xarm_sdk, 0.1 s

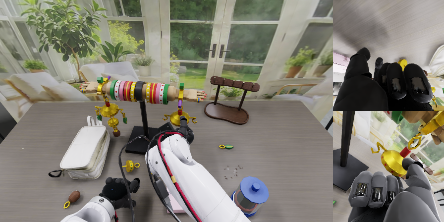R 552 -69 207, 96 -15 24, -23 5 97, 23, tips -16 -135 205, -5 -159 198, -10 -117 108, 4 -115 106, 15 -113 97. L 340 104 37, 3 -46 -89, 100 6 0, 25, tips -15 141 197, -4 161 185, -8 129 111, 4 125 96, 20 119 86. Camera 87 -21 690, 73 2 -68, 2 -100 -1
right.set_servo_cartesian([552.1, -68.8, 206.6, 76.3, 0.6, 81.0])
right.set_gripper_position(198)
right.move_thumb(-15.9, -134.8, 204.9)
right.move_index(-5.4, -158.8, 197.7)
right.move_middle(-9.6, -117.4, 108.1)
right.move_ring(4.3, -115.4, 106.5)
right.move_little(15.2, -112.7, 96.5)
left.set_servo_cartesian([339.9, 104.0, 37.3, 179.9, 27.2, 93.3])
left.set_gripper_position(232)
left.move_thumb(-14.8, 140.6, 197.3)
left.move_index(-3.8, 161.0, 185.1)
left.move_middle(-8.2, 128.7, 110.9)
left.move_ring(4.3, 125.2, 96.4)
left.move_little(20.3, 118.6, 86.3)

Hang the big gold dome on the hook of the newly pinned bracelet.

right.set_servo_cartesian([557.9, -69.1, 207.9, 76.2, 0.3, 80.7])
right.set_gripper_position(57)
right.move_thumb(-16.1, -134.8, 204.9)
right.move_index(-5.4, -158.9, 197.7)
right.move_middle(-9.7, -117.5, 108.0)
right.move_little(15.1, -112.8, 96.4)
left.set_gripper_position(221)
left.move_thumb(-14.9, 140.0, 197.4)
left.move_index(-4.0, 161.4, 185.4)
left.move_middle(-8.1, 128.7, 111.0)
left.move_ring(4.3, 125.1, 96.5)
left.move_little(20.2, 118.7, 86.2)
